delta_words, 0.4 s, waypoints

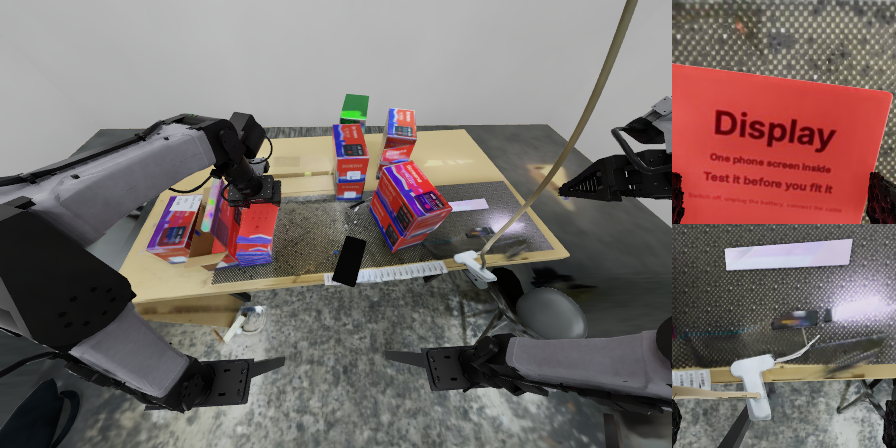R 475 249 242, -5 89 46, 100 2 6, 94. L -200 420 341, 0 97 23, 100 -2 8, 82. Camera 546, 1 84 54, 100 -2 0

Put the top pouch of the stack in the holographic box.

R right 0 L right 4 up 137 near 8 tipaway 12 ccw 3 tipright 3 close 23
